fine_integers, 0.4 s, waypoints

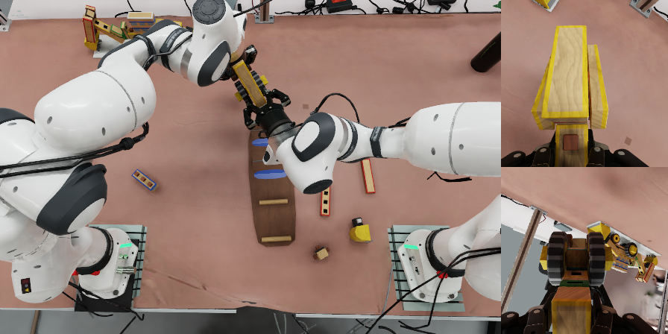R 419 34 300, 86 39 -32, -48 84 -25, 44. L 536 82 250, 27 -13 -95, 46 -86 24, 32. Camera -49 27 1057, 31 3 -95, 0 -100 -3
41939,3379,30040,-6450,17825,1111,4411,53580,8156,25015,28333,7402,3486,3227

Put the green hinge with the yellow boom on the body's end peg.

39167,2098,31056,-6385,17796,1047,4332,54075,8733,25492,28229,7560,3585,5
